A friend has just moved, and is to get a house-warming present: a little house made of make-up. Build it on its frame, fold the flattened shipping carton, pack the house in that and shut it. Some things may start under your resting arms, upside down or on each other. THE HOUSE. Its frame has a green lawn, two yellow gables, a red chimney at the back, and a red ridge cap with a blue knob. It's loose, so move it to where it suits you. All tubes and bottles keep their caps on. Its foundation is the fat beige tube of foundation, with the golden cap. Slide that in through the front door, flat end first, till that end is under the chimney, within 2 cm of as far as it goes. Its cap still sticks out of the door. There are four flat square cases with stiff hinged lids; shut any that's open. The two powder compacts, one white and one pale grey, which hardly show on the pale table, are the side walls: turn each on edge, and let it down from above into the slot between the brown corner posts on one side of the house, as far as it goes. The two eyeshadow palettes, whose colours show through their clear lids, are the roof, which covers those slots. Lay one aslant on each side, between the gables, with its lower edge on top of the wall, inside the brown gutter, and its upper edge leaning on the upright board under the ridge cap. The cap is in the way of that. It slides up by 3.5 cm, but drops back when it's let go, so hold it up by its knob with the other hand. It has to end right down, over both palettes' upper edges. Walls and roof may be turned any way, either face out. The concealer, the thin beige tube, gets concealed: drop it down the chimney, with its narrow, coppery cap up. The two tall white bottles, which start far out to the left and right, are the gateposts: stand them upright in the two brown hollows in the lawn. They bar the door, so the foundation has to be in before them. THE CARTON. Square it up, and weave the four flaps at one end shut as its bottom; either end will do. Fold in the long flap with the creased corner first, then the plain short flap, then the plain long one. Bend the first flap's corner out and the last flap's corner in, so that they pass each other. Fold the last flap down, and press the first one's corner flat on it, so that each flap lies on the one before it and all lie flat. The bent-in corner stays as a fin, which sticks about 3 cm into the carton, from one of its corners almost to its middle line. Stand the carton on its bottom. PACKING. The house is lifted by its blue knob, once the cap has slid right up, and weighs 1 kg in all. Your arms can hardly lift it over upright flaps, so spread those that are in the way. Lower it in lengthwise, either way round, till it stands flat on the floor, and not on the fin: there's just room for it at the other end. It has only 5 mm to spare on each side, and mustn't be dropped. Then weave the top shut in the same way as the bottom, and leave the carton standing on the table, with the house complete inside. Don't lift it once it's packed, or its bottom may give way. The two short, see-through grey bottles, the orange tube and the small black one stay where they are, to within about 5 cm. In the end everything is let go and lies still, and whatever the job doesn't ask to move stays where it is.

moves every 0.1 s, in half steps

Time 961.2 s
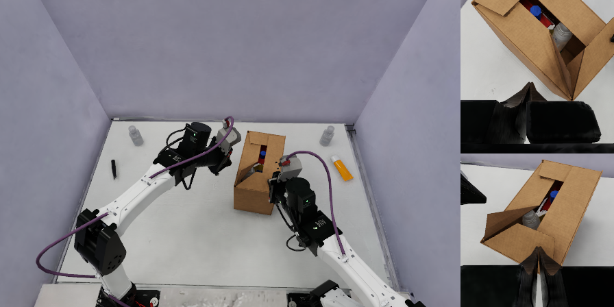C556 R521687356470533590595511528000 L493687371572555542551499414000

R491520513470474512500 L499488498
R492522511470474512500 L500492500
R494526510470474512500 L500494500
R495526507470474512500 L500496500
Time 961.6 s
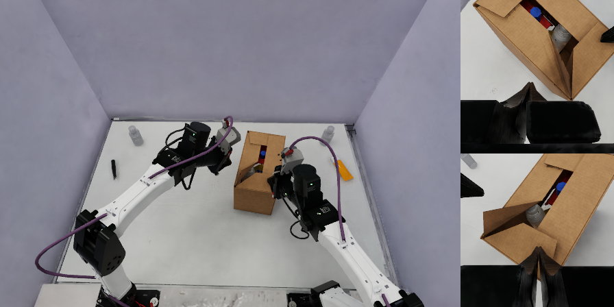C556 R521690359458543579591522536000 L493686371572554543551499414000

R497542499467478510500 L500494500
R500556491462480505500 L500496500
R503566483459482503500 L500496500
R506574477458484501500 L500496500
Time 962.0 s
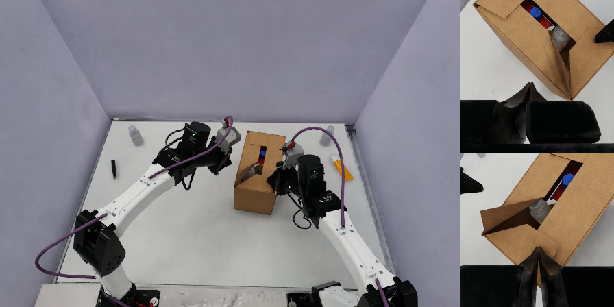C556 R521692360449549570586531541000 L493686371572554543551499414000

R510588471453484499500 L500496500
R512600465449486496500 L500496500
R514598464452490493500 L500496500
R514596460455494491500
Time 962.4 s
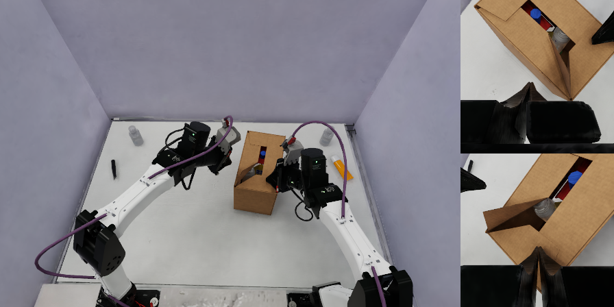C556 R520693361442551564582537544000 L493686371573554543551499414000

R515596459459498489500
R514584466466498490500
R514578471471500490500
R512572474473500491500
R513568476473500491500
R511564477476500492500
R510558479479500493500
R509554482481498494500
R510552484481498494500
R510552484481500494500
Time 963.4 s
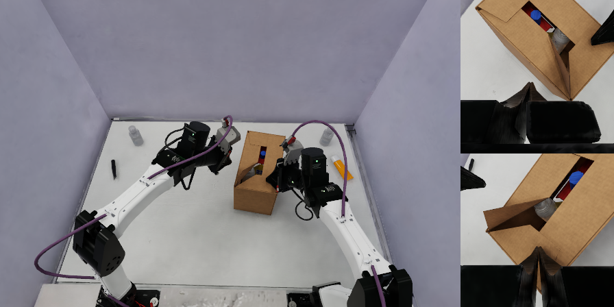C556 R520693361441551563581537545000 L493685371573553543551499414000

R507552483481500494500
R507552483479500495500
R507552483479500495500
R510552484479500495500
R510552484479500495500
R510552484479500495500
R507552483479500495500
R507552483479500495500
R507552483479500495500
R510552484479500495500 L511508490
R510552484479500495500 L522514480
R507552483479500495500 L531518471
